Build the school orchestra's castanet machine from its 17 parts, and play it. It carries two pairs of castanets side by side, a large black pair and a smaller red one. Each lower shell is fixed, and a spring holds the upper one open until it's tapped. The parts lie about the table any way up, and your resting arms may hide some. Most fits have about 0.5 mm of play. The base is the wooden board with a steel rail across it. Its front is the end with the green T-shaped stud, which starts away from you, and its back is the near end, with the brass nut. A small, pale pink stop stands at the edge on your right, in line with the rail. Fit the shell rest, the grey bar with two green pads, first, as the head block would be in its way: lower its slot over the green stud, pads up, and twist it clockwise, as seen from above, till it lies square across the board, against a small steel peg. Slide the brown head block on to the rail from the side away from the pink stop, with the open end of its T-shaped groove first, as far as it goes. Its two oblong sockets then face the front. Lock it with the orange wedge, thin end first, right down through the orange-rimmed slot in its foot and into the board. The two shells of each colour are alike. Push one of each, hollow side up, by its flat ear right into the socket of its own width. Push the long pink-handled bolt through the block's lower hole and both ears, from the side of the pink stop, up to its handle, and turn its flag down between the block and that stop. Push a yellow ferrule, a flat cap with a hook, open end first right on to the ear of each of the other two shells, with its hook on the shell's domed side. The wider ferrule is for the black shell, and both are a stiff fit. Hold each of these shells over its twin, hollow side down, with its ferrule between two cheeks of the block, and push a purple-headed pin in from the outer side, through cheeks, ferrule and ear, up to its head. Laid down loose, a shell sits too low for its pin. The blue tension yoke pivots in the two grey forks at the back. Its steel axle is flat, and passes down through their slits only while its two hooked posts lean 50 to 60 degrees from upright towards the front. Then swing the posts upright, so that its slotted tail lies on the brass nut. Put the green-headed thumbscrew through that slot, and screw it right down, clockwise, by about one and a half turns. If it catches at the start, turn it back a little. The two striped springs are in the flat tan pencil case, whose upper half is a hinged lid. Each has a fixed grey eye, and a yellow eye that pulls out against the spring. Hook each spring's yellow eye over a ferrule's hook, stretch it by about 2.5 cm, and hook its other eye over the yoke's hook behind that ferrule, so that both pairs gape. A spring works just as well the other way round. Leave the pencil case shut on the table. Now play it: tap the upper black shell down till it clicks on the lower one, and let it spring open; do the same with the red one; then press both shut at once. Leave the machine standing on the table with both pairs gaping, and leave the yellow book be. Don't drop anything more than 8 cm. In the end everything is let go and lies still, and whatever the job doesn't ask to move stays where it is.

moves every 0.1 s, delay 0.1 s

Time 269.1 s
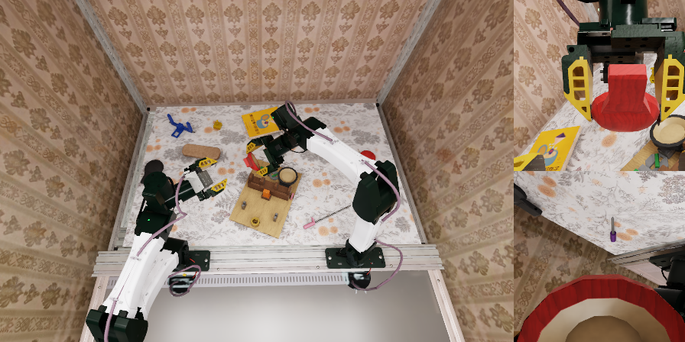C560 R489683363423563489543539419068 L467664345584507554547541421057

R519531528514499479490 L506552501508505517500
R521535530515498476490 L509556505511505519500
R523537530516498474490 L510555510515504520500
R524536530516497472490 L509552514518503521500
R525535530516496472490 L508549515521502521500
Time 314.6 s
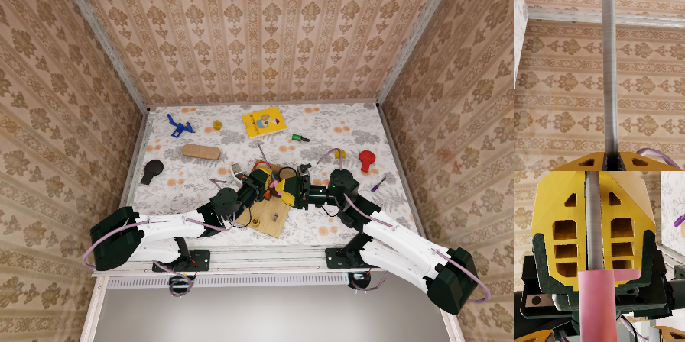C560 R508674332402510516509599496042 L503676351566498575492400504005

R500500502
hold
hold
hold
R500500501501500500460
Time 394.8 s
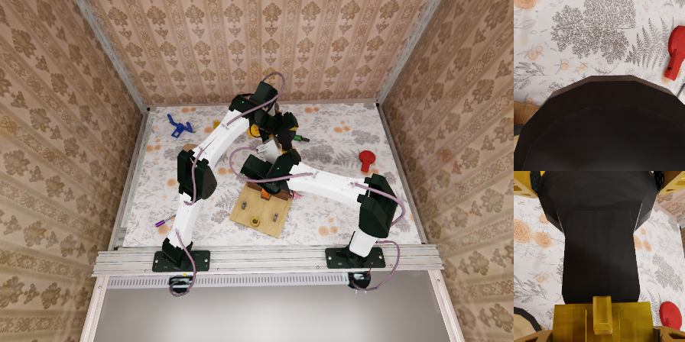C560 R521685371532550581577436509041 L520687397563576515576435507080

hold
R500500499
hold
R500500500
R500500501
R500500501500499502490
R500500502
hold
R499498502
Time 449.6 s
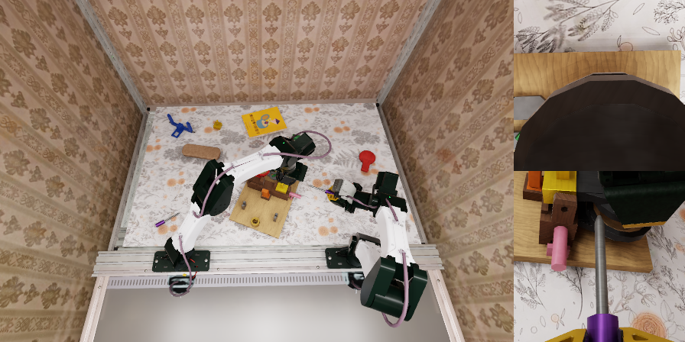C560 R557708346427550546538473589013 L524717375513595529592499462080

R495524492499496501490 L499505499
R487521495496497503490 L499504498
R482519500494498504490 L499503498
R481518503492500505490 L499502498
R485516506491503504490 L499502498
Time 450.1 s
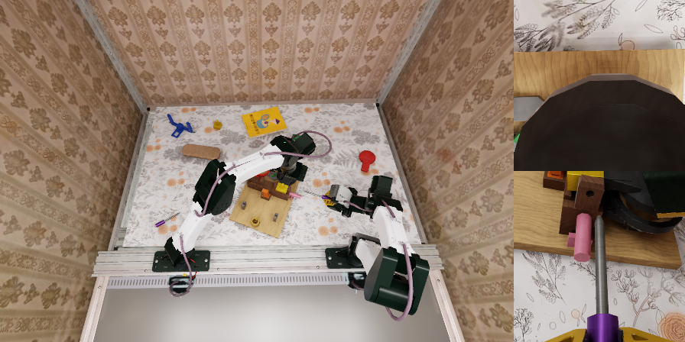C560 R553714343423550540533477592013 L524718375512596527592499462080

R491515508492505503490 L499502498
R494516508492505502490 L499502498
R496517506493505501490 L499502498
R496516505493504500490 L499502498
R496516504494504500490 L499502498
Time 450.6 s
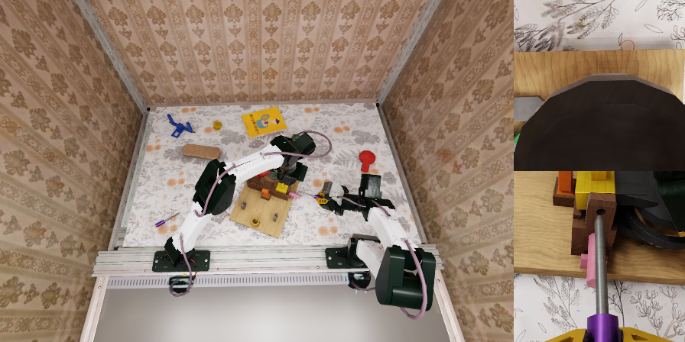C560 R547716345420549535533487593013 L524718375512596527592499462080

R499515504495504499490 L499502498
R499515503496504499490 L499502498
R499515502496504499490 L499502498
R500515501497503499490 L499502498
R502514501497503498490 L499502498
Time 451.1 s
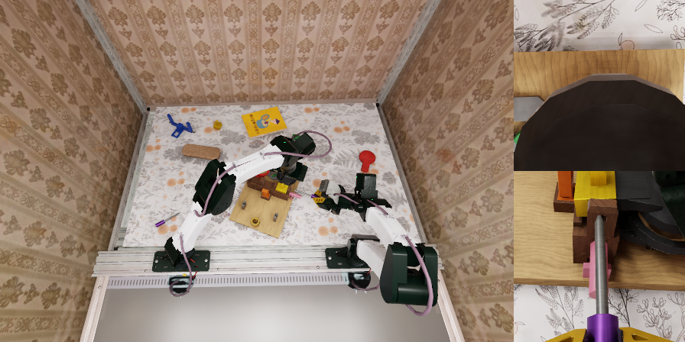C560 R545717346419549534534491594013 L524718375512596527592499462080

R503513501498503498490 L499502498
R503512500499503498490 L499502498
R503512500499503498490 L499502499
R503513499499503497490 L499502499
R503513499499502497490 L499502499
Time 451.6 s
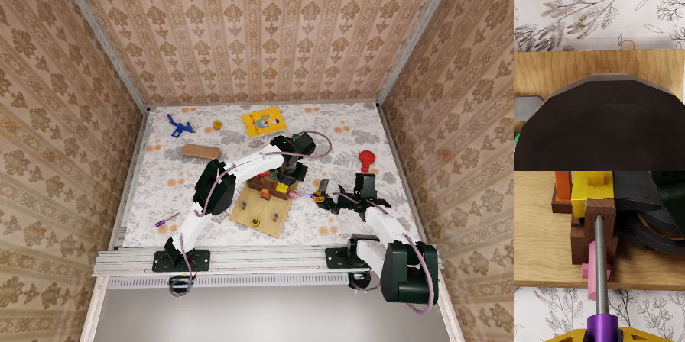C560 R545717346419549534535492593013 L524718375512596527592499462080

R504512499499502497490 L499502499
R504512499499502497490 L499502499
R504512499499502497490 L499502499
R504512499499502497490 L499502499
R504512499499502497490 L499502499
R504512499499502497490 L499502499
R503511499 L499502499
R502508500 L499502499
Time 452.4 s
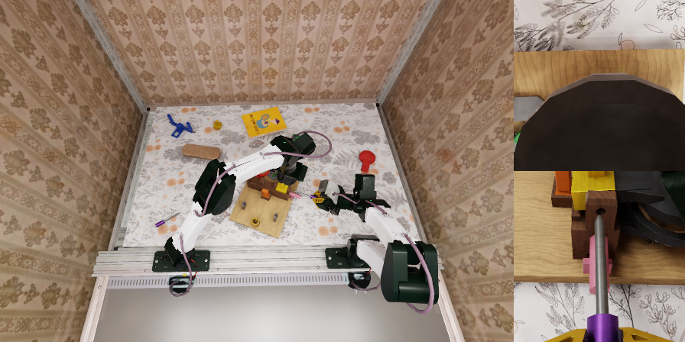C560 R545719346420550534535493593013 L524718375512596527592499462080

R501503502 L499502499
R501501502 L499502499
L498502499
L498502499
L499502499
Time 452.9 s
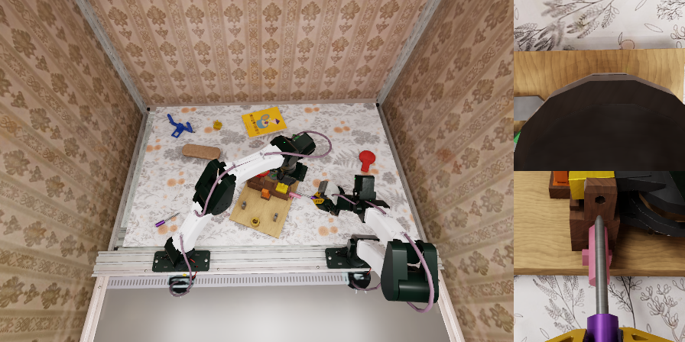C560 R545720346421551534536493593013 L524719375512596527592499462080

L499501500
hold
R500501501
R498500501
R496500502
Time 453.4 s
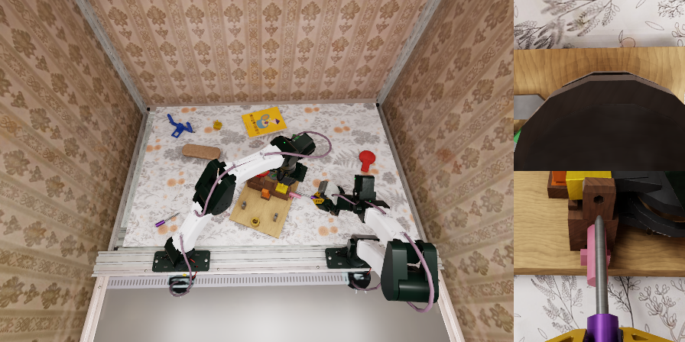C560 R545720346421551535536492593013 L524719375512596526592499462080

R494500502
R494499502
R495499503
R496499503
R497499503
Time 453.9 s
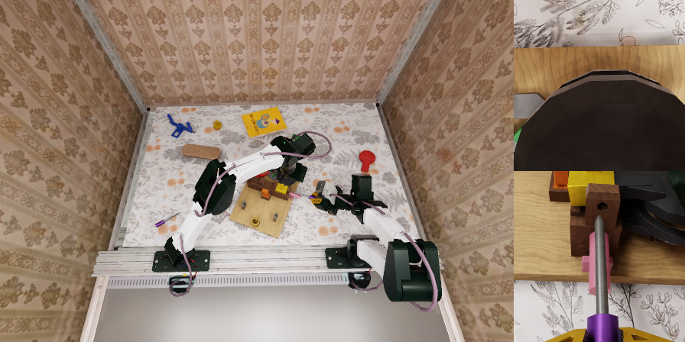C560 R543720347421551534535491593013 L524719375512596526592499462080

R498500502
R498500501
R498500501
hold
hold
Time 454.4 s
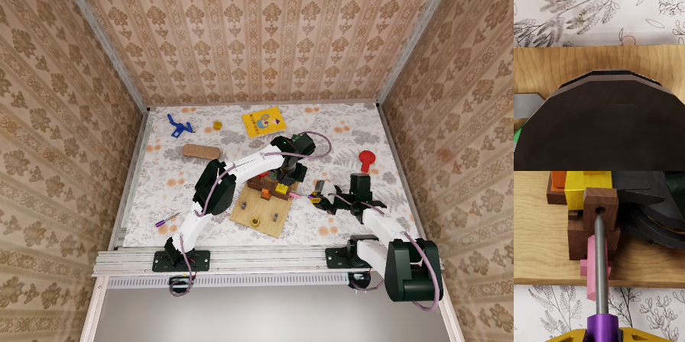C560 R543720347422551535536491593013 L524719375512596526592499462080

hold
hold
hold
hold
hold
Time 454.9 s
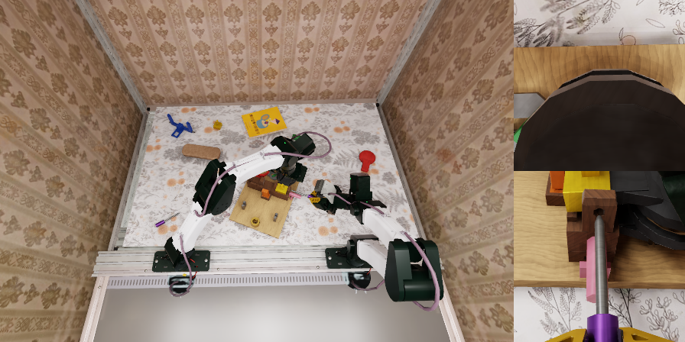C560 R543720347422551535536492593013 L524719375512596526592499462080

hold
hold
R499500500
R498500500
R498500501
R498500501
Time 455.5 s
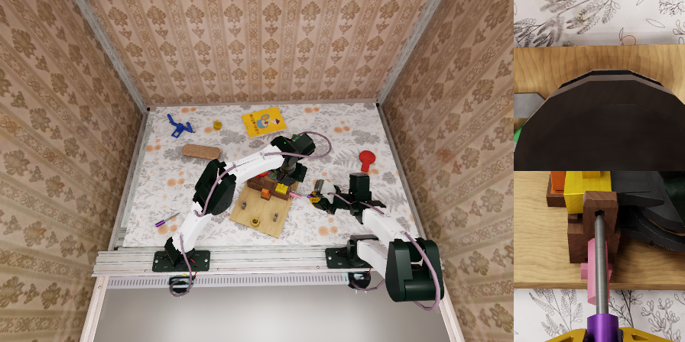C560 R542720347421551535536492593013 L524719375512596526592499462080

R498500501
R498500501
R498500502
R498499502
R499499502
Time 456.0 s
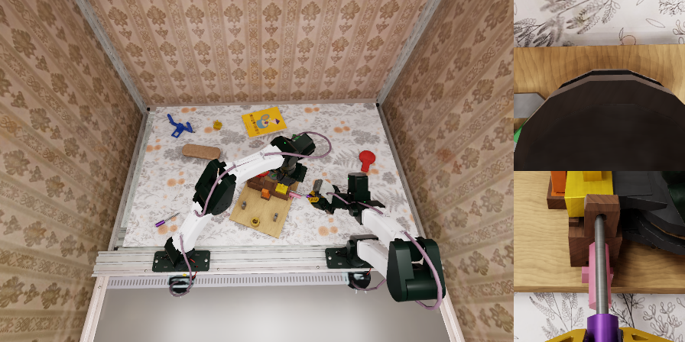C560 R541720347421551535536493593013 L524719375512596526592499462080

R499500501
hold
hold
hold
hold
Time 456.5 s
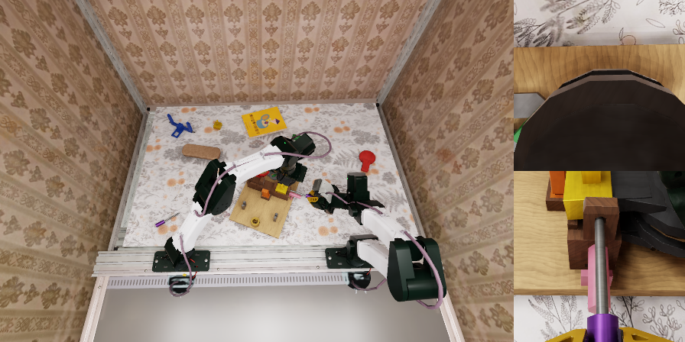C560 R541720348421551535536492593013 L524719375512596526592499462080

R499500501500500500507
R498500501
R496500502
R495500502
R495500502
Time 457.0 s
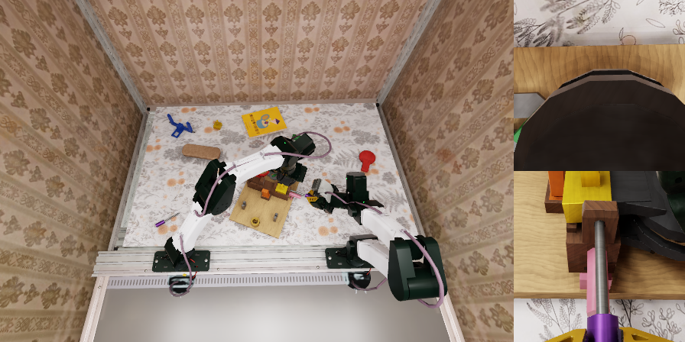C560 R540720348421551535536492593014 L524719375512596526592499462080

R494500502
R494500502
R494500502
R495500502
R495500502500500501500
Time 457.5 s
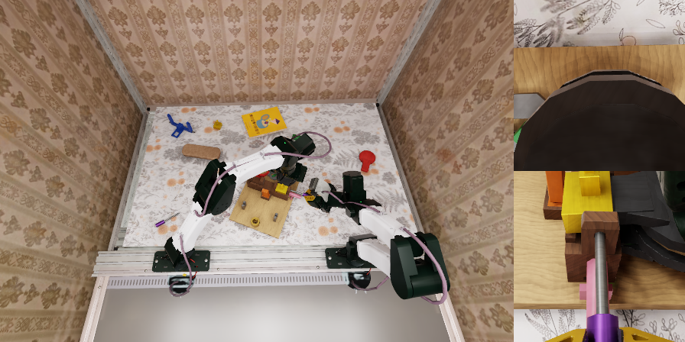C560 R538720349422551535536493593014 L524719375512596526592499462080

R496500502
R497500502
R497499501
R497499501
R497499501
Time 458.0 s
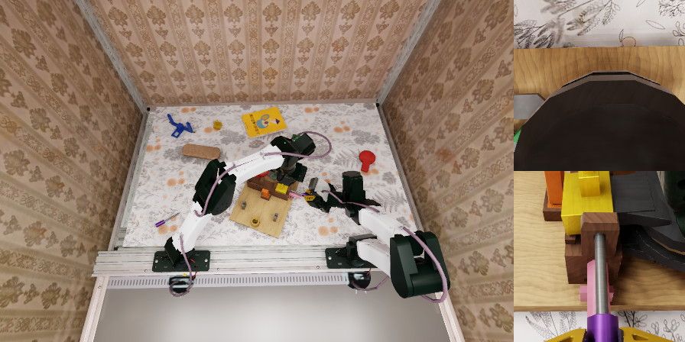C560 R538720349421551535537494593014 L524719375512596526592499462080

R497499501
R497499501
R497499501
R497499501
R497499501
R497499501
R497499501
R497499501
R496499502502499500508
R494499503
R491498504
R489497505
R491497504
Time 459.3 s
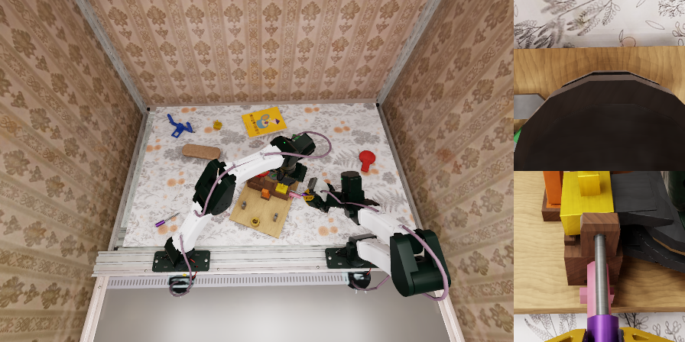C560 R537721349422552535538494592014 L524719375512596526592499462080

R490495505503499501500
R488493505504498501500
R488493506504498501500
R488492506504498502500
R487491506504497503500
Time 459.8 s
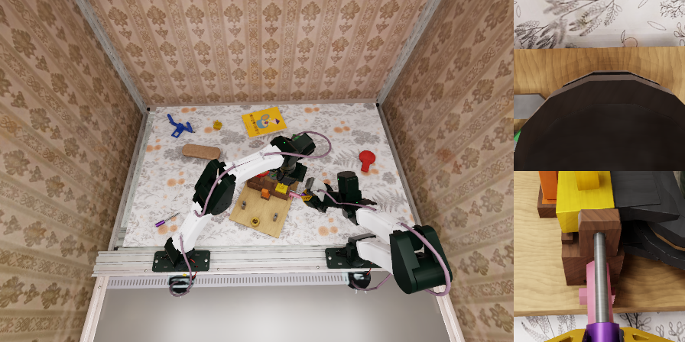C560 R536723350424554536539495592014 L523719375511596527592500462080

R488490506505497503500
R489489505505497503500
R490489504505497503500
R490489504505497503500
R491489504505497503500
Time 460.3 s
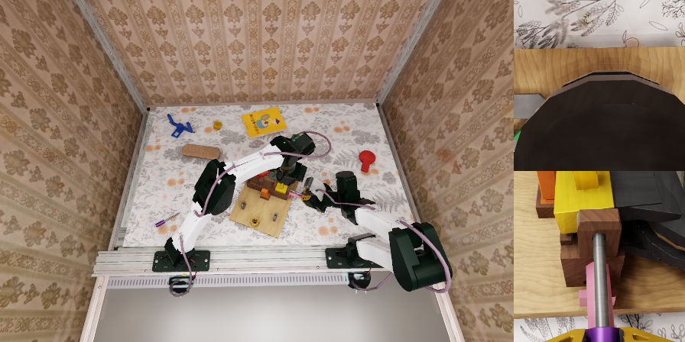C560 R535723350424554536540495592014 L523719375511596527593500462080

R491489504505496503500
R491489504505496503500
R491488504505496503500
R491488504505496503500
R491488504505496503500
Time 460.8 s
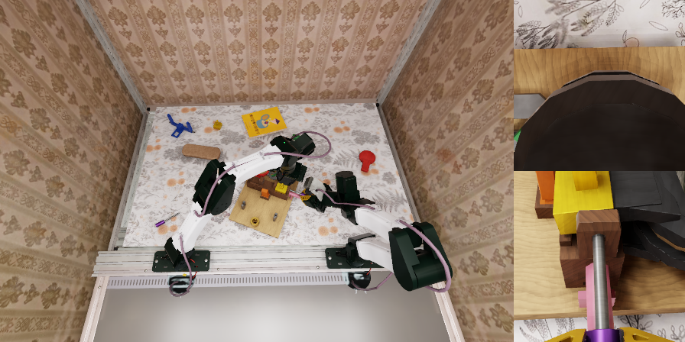C560 R535723350424554536540495592014 L523719375511596527593500462080

R491488504505496503500
R491489503505496503500
R491488504505496503500
R493490503504497502500
R494492503504498502500
R496494502503498501500
R498496502502499501500
R499498501501500501500
R501499500
R504500499500500500500
R504500499
R504500497
R504500497
R504500497
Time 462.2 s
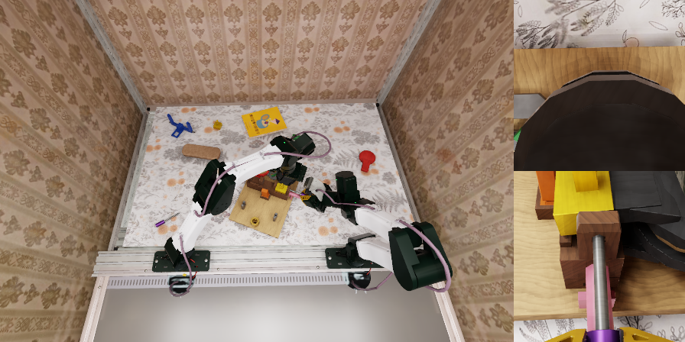C560 R535723350424554536539495592014 L523719375511596527592500462080

R503500497
R503500497
R503500497
R503501497
R503501497
R503501497
R503501497
R503501497
R503501497
R503501498
R502501498
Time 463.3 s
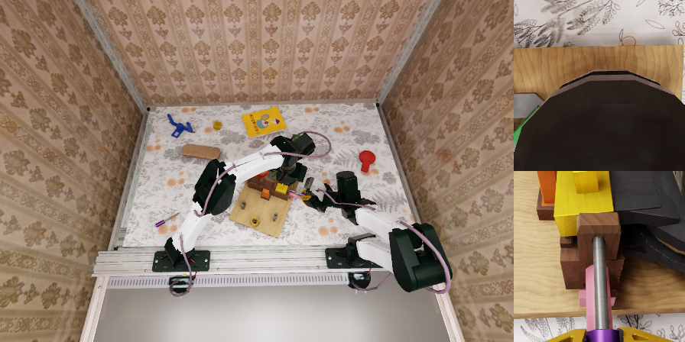C560 R535723350423554536539495592014 L524719375512596526592499462080

R501501499
R501501499
R501501499
R501501499
R501501499
R501501499
R501501499
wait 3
R499500500
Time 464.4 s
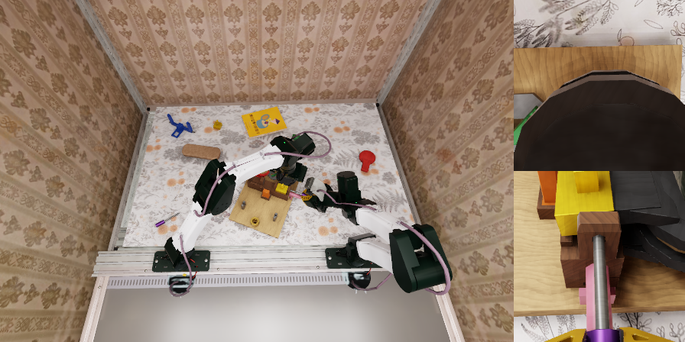C560 R536723350423554535539495592014 L524719375512596526592499462080

R498499500500500500500
R496497501501499501500
R494496502502499501500
R491494503503499502500
R490492505504499502500
R490491506504499503500
R489490506505499503500
R489490506505499503500
R490490506505499503500
R490490506506499503500
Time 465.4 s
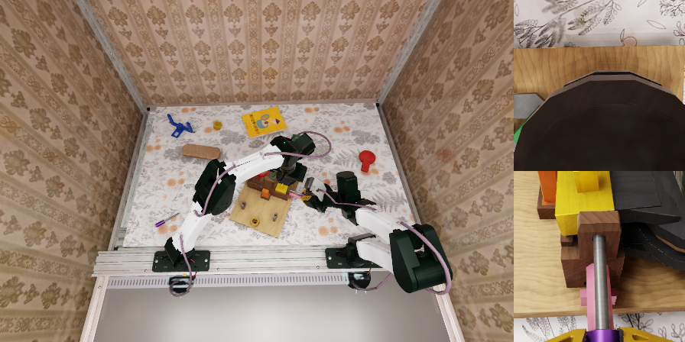C560 R535723350424554536540495592014 L524719375512596526592499462080

R490490506506498503500
R491490506506498503500
R491490506506498503500
R491490506506498503500
R491490506506498503500
R491490506506498503500
R491490506506498503500
R491490506506498503500
R491490506505498503500
R491490506505498503500
R493492504504499502500
R495494503503499502500
R497496502502499501500
R499498501
R501499499501500500500
R501499499
R502499498
R503500497
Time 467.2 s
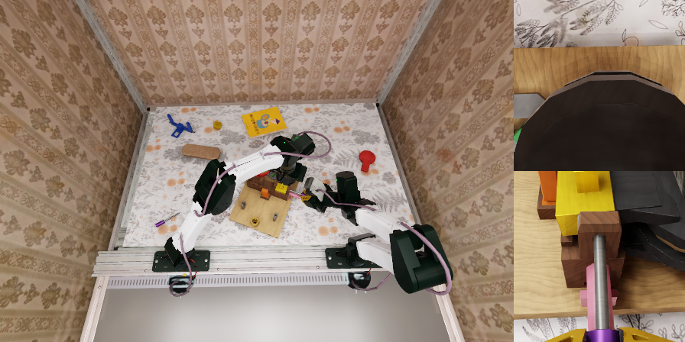C560 R535723350424554536540495592014 L523719375511596526592500462080

R502500497
R502500497
R501500498
R501500498
R501500498
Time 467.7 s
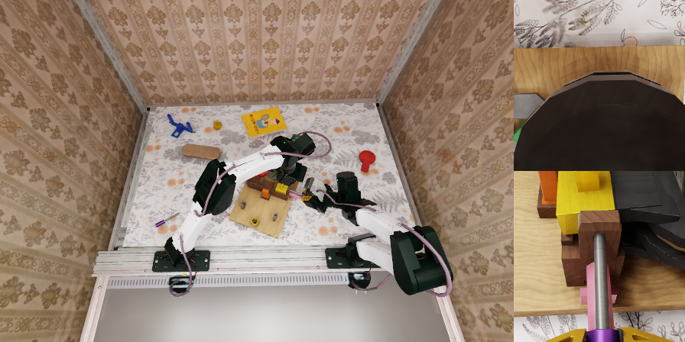C560 R536723350424554536540495592014 L524719375511596526592500462080

R501500498
R501500498
R501500498
hold
hold
hold
hold
hold
L501499498
L502498497501502501490
L502498497
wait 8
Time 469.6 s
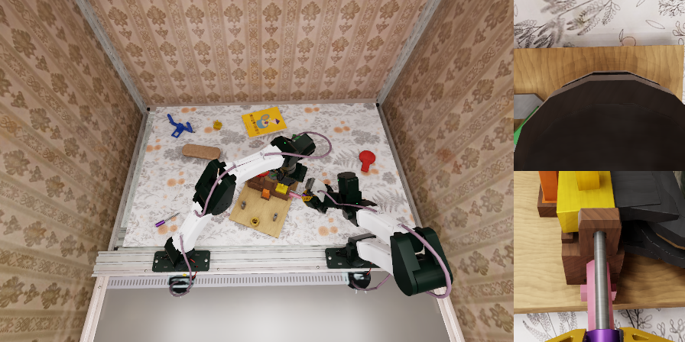C560 R536723349424554536540495592014 L524719375511596526592500462080

hold
hold
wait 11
R498499500500499502500
R497498501501499503500
R495497501502499506500
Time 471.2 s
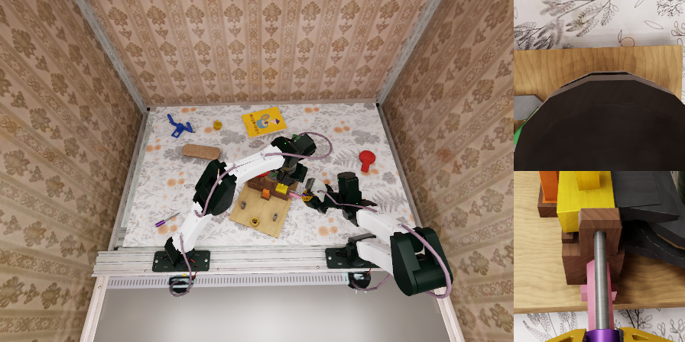C560 R536723349424554536540495592014 L524719375511596527592501460080

R493495502504498509500
R491493504505498512500
R490490505506498513500
R488487505507498513500
R488485505507497513500
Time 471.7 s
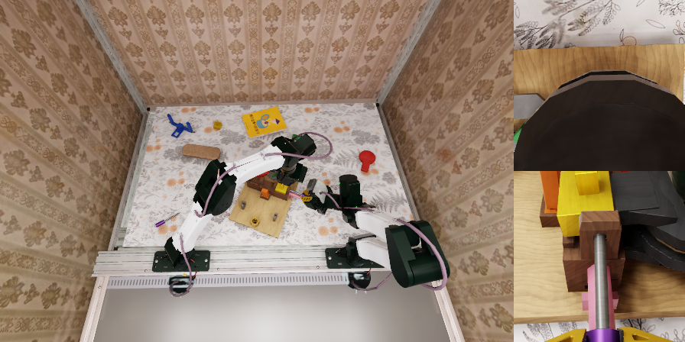C560 R535723350419546538540496591014 L524719375511596527592501460080

R487484506507497512500
R487483506507496511500
R488483506507497509500
R489483506506497507500 L502500500
R490484505506497505500 L502500500
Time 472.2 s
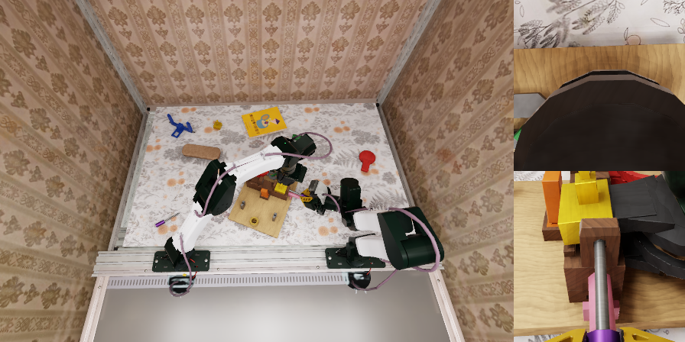C560 R534723350416538539541497591014 L523719375510596527592502460080

R490484505506497504500 L502500500
R490484505506497504500 L502500500
R490484505506497504500 L502500500
R490484505506497504500 L502500500
R490485505506497504500 L502500500
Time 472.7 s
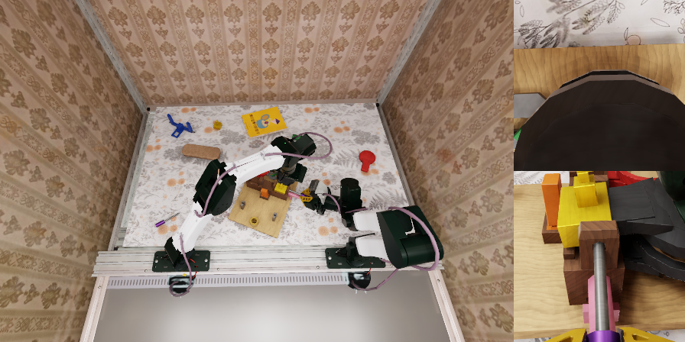C560 R534723350416537539541498591014 L523719375510596527592502460080

R490485505506497504500 L502500500
R491485505506497504500 L502500500
R491485505506497503500
R491485505506497503500
R491485505506497503500
R490485505506497503500
R492487504505497503500
R493489504505497503500
R495492503504498502500
R496494502503499501500
R498496501502499501500
R500498500501499500500
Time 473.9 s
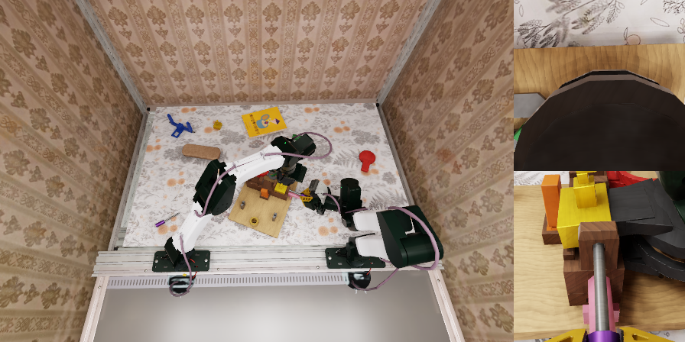C560 R534723350415537539541498591014 L523719375510596527592502460080

R502500499500500500500
R502500499
R502500498
R502501498
R502501498
R501501498
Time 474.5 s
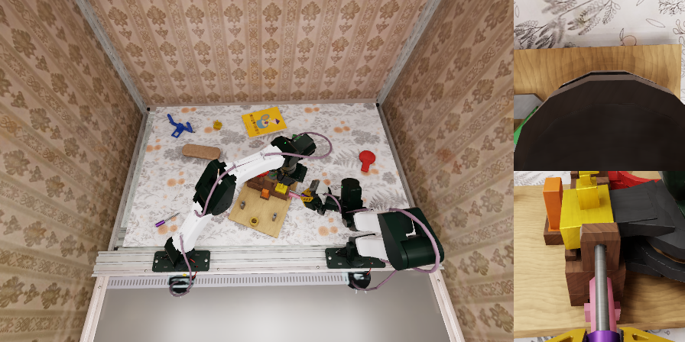C560 R535723350415537539541498591014 L524719375511596527592501460080

hold
hold
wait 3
R501501498
hold
hold
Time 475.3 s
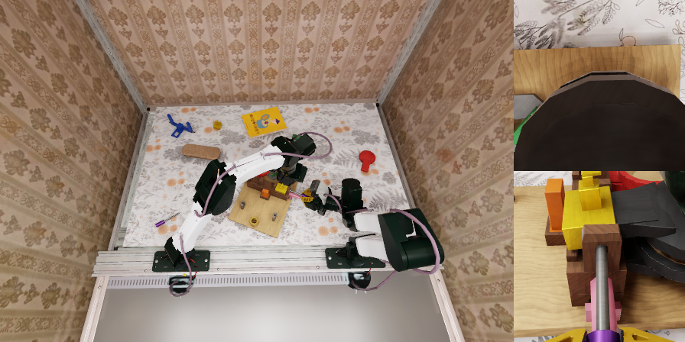C560 R535722349415536539541498591014 L524719375511596527592501460080

hold
hold
hold
L497501502499499499490
L495501503498498499490
L495500503
